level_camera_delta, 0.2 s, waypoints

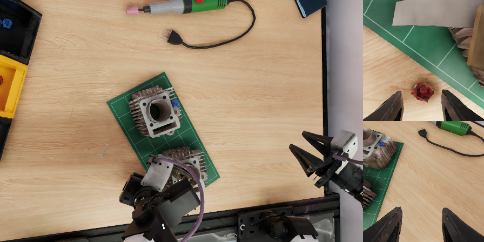R 460 494 -43, -49 64 59, 76 -1 65, 41. L 137 692 -145, 9 98 20, 91 0 -41, 37. Camera 714, 33 94 1, 94 -33 0

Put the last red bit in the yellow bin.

R500500500500500500501 L501508501498500499497
